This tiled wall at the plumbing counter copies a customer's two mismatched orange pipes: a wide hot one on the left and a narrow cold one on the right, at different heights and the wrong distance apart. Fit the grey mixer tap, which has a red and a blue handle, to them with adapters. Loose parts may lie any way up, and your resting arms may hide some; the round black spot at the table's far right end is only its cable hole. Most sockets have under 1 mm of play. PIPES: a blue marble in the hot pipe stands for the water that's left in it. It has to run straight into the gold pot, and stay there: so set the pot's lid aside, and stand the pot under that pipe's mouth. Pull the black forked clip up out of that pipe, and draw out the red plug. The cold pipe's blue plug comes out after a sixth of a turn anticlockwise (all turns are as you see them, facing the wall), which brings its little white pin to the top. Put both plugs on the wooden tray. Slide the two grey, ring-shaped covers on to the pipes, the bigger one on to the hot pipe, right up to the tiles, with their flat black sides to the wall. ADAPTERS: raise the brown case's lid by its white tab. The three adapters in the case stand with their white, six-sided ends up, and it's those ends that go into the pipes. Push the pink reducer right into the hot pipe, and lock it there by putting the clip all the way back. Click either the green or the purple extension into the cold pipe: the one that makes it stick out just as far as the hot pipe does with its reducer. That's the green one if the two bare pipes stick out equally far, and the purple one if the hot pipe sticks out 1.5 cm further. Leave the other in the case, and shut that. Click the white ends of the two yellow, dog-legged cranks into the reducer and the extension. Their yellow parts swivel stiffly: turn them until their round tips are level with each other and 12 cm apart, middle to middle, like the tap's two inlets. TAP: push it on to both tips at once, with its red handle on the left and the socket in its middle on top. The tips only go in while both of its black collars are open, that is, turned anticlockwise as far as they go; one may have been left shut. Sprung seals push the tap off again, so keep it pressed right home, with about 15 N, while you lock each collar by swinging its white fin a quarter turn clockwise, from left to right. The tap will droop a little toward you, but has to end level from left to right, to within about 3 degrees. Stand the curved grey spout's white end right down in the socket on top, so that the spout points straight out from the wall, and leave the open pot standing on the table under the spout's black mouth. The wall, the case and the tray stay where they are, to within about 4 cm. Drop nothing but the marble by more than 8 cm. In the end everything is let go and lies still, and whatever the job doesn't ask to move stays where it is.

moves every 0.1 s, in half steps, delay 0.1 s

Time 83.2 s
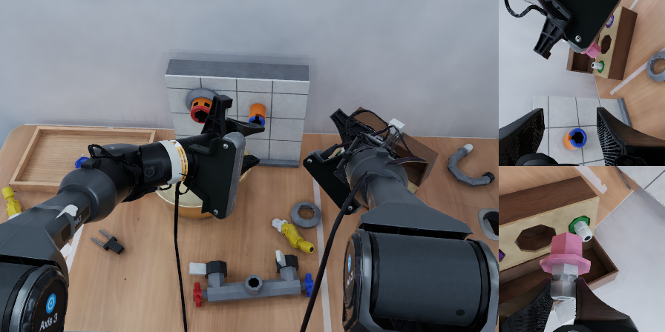C549 R547639386522562575438449560021 L503625370575535556487591461050

R399484465530480579490
R396478468523480584490
R398474474518480584490
R404468476510484585490
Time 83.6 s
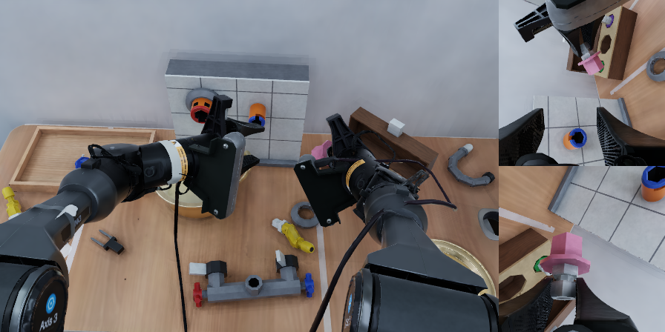C549 R533633381489551585463419544021 L503625370575535556487591461050

R410464476506484586490
R413460471502482588490
R414456467499480588490
R441472474498486561490
